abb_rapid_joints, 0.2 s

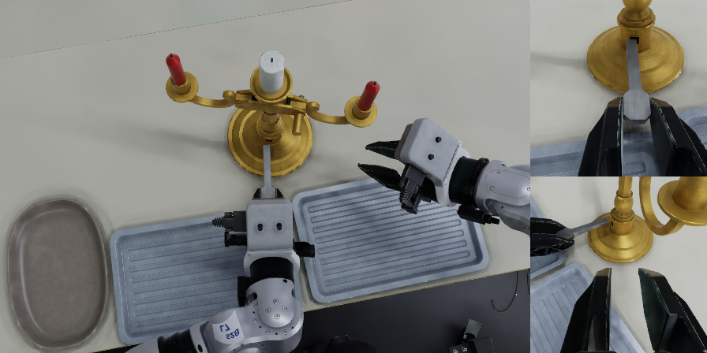R joints -32 -72 23 -19 60 30 22, 305 -104 105, 49 71 -51, 82 -57 0, 20. L joints -42 30 -65 -20 -62 14 73, 298 16 35, 88 -14 -46, -16 -99 0, 18. Camera 142 50 822, 22 -4 -97, -19 -98 0
T_ROB_R: MoveAbsJ [-32.3,-72.2,22.8,-18.6,60.2,29.5,22.0], vmax, fine, tool0;
T_ROB_R: g_MoveTo 19.7;
T_ROB_L: MoveAbsJ [-42.5,30.4,-64.9,-19.6,-61.6,13.7,72.9], vmax, fine, tool0;
T_ROB_L: g_MoveTo 17.8;

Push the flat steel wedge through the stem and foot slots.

T_ROB_R: g_MoveTo 20.4;
T_ROB_L: MoveAbsJ [-43.9,29.8,-63.8,-17.6,-63.6,14.5,72.0], vmax, fine, tool0;
T_ROB_L: g_MoveTo 5.1;
